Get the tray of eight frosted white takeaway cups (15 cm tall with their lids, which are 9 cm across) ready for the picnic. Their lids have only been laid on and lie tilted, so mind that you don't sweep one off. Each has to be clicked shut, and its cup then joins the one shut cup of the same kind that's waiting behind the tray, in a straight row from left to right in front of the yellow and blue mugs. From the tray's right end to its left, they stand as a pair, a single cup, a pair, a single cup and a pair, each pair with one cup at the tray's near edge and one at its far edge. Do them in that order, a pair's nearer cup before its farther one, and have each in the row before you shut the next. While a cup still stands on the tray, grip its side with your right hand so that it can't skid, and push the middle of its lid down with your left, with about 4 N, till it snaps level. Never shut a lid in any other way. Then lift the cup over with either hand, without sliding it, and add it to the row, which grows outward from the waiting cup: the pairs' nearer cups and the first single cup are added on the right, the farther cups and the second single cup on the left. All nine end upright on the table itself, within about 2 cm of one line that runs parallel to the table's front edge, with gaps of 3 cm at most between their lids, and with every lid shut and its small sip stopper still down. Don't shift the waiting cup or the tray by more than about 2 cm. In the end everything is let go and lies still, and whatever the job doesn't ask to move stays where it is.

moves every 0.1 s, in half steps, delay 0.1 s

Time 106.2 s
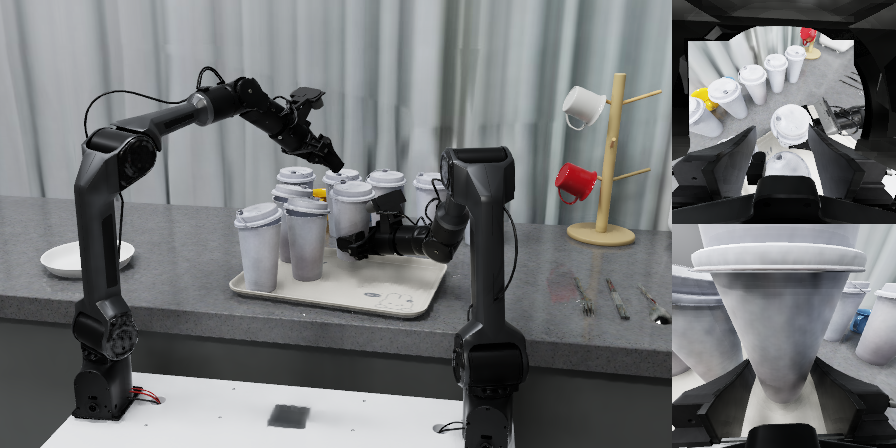C517 R508614584430518569569494572065 L493572579572558539547500412083

R538442527495478497500 L524528518500554482509
R540448525491474498500 L537546533497552476500
R531462522491478498500 L545556540495542475500
R527478521489482498500 L546556538493536475500
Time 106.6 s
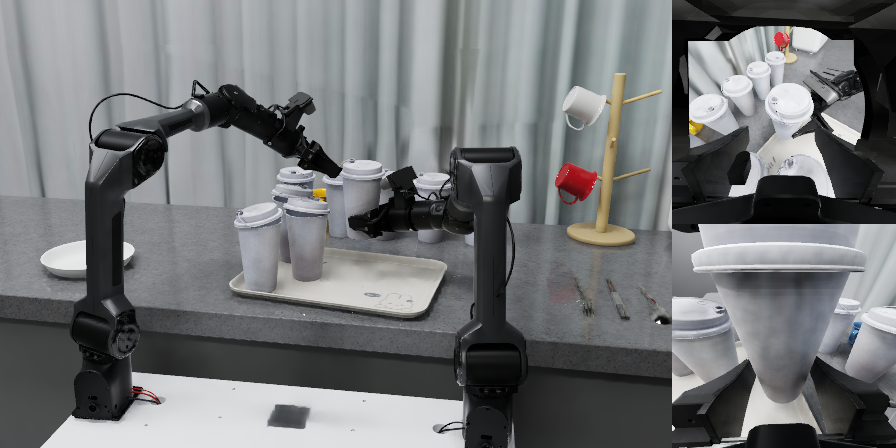C517 R513606588423520561561494579065 L495576585583551524527502404092

R518488517494490499500 L539538523492528479500
R513494514 L533522510490522482500
R511496512 L523504493489516484500
R511496514499506504500 L517492482489514486500
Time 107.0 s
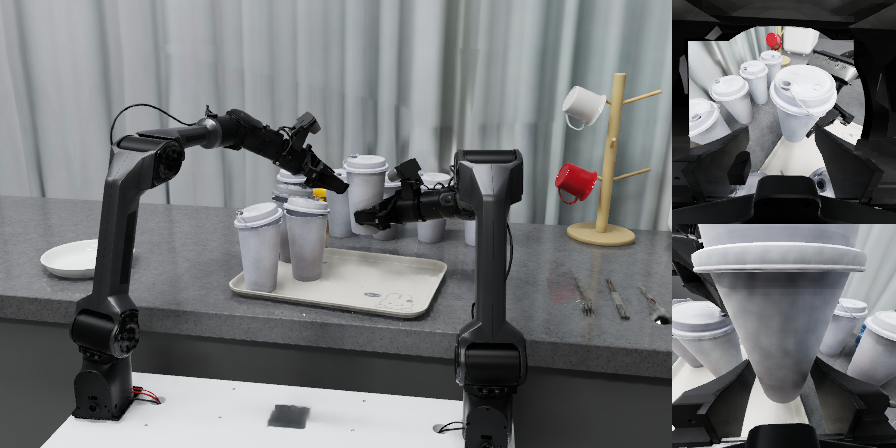C517 R515604588418523553554496584065 L499585592587547516518502402092

R511494516499508504500 L512488477489514488500
R512494518499508504500 L512486477487512488500
R509494516500506502500 L512488477487512488500
R509496515500506502500 L512488477487512488500
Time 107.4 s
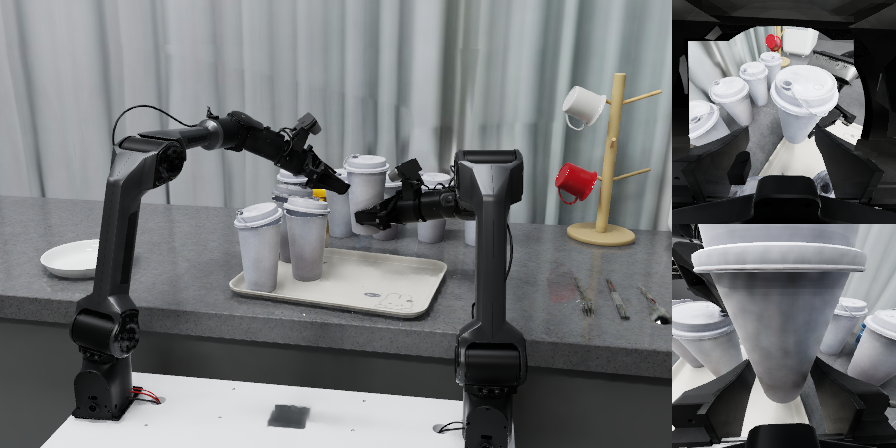C517 R515604589419523553554497584065 L500585592588546516517502401092

R506496509 L510490480488510490500
R503498505 L507492484493508493500
R503500504 L504494489495504495500
L503498493
